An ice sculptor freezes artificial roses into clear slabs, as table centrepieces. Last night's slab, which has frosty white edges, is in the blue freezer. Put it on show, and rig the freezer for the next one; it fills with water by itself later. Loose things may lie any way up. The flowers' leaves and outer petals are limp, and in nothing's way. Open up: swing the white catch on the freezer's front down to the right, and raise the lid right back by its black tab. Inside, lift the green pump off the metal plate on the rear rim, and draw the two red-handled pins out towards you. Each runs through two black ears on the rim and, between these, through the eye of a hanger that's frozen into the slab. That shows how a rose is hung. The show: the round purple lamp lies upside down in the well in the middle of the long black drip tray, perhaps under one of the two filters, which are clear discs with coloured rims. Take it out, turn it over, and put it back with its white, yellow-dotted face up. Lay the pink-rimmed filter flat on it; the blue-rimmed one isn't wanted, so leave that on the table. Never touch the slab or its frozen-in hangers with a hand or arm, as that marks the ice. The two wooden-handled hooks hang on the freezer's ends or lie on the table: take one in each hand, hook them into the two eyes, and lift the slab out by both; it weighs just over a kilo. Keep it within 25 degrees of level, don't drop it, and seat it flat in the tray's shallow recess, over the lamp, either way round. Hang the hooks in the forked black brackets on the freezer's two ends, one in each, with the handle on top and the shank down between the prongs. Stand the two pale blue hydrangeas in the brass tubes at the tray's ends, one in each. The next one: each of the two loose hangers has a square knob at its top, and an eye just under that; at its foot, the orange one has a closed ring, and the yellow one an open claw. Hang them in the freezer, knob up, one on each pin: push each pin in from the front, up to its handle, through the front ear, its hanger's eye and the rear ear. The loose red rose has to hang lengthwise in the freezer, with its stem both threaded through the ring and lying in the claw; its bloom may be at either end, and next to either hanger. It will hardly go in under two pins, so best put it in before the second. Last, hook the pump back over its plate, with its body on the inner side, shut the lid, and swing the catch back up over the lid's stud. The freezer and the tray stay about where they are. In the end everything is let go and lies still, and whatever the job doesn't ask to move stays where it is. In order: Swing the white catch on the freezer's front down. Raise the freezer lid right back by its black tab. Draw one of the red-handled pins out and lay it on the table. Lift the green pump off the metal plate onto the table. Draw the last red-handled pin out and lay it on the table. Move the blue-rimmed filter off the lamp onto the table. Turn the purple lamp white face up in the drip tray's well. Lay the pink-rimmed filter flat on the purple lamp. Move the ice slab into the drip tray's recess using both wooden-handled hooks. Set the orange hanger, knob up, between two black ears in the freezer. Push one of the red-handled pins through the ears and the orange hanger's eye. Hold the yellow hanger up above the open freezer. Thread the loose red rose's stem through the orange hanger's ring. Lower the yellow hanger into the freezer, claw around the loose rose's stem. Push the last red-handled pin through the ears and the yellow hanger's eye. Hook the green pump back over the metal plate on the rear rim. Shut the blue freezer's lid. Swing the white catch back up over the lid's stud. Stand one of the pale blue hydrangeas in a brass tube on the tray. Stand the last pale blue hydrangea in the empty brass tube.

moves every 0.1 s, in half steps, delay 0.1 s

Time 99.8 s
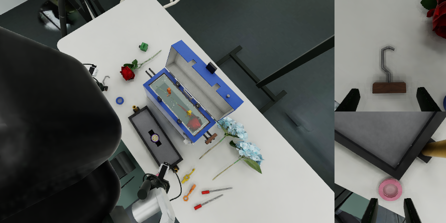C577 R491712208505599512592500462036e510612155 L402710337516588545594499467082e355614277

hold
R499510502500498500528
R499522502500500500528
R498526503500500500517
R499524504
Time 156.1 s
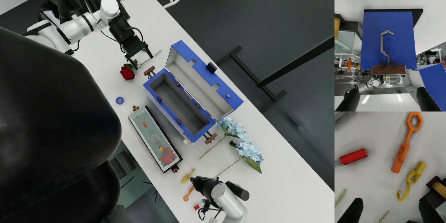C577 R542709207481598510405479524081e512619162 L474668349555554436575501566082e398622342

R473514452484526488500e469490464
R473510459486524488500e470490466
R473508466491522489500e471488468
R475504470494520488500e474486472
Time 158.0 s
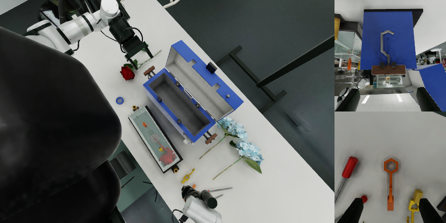C577 R532711195500600501417499556081e501614150 L474668349555554436575501566082e398622342

R500524500500502497464
R494530501502502501477
R499528504502502501495
R500526503
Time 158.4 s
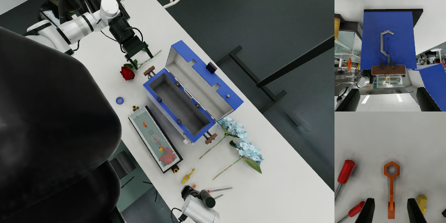C577 R533716194500600501418500557046e500616151 L474668349555554436575501566082e398622342

R499524504
R499522504
R499522504
R499514504500500500460
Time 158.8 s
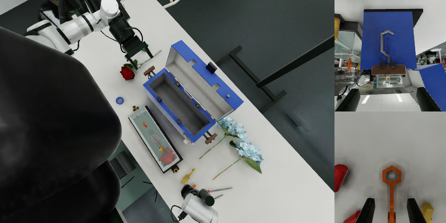C577 R533720194500600501418500557046e500619153 L474668349555554436575501566082e398622342

R499506504500500500460
R500502503500500500467
R499502502500500500487
R499502502500500500495
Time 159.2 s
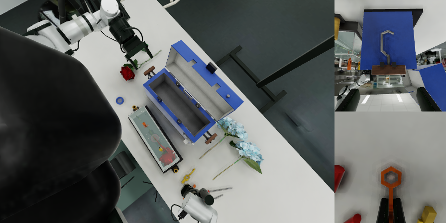C577 R533721194501600501418500557005e499619154 L474668349555554436575501566082e398622342

R499502502500500500495
R499502502500500500495
R499490502
R499476502
R500480500
R501480498
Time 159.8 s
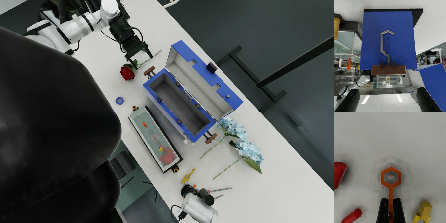C577 R533718195501600502418500557005e500618153 L474668349555554436575501566082e398622342

R500474497
R502480497
R501482496
R498476499
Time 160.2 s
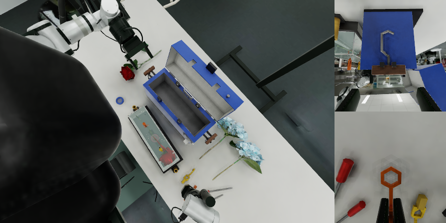C577 R533714195501600502418500557005e500616151 L474668349555554436575501566082e398622342

R501480498
R500492497
hold
hold
